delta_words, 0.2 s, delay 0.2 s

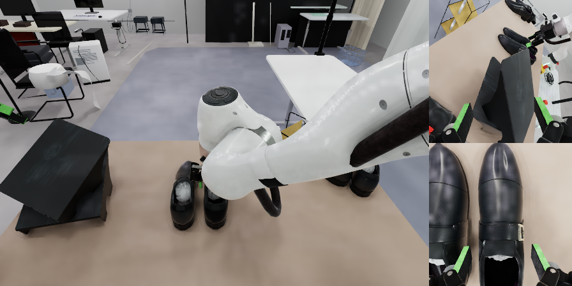R 7 524 450, -1 98 20, 100 0 2, 87. L -588 357 570, 89 46 -3, 35 -72 -60, 88. Camera 597, 0 62 78, 100 -1 0

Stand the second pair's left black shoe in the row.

R right 24 up 65 near 6 ccw 1 open 1 L right 0 close 1
